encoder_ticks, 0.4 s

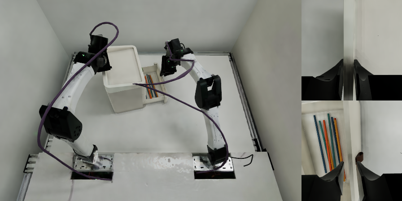R joints 21 137 126 -49 -14 18, 505 -63 99, 36 38 -85, 17 -92 -34, 20. L joints -14 94 96 -50 -21 -20, 415 254 262, 69 18 -70, 26 -97 0, 15. Camera -175 12 950, 50 0 -87, 1 -100 0
2283,3608,3486,1490,1891,2251,20,1888,3114,3140,1477,1814,1817,15

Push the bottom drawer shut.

2172,3556,3287,1596,1603,2205,0,1889,3126,3146,1466,1819,1813,0
